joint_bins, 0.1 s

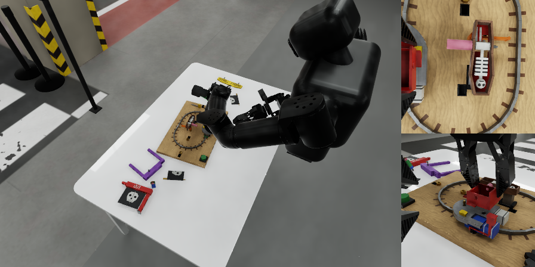R joints 30 -43 29 -128 -101 -8 -15, 308 -65 143, 72 51 -48, -34 -34 -87, 29. L joints -59 10 -88 -72 130 9 74, 468 -53 92, 25 3 -97, 18 -98 2, 48. Camera 49 745 1082, 31 -55 -78, -87 -50 0

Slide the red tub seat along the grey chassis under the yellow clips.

128 128 128 128 128 128 128 76 128 127 128 130 128 128 127 9
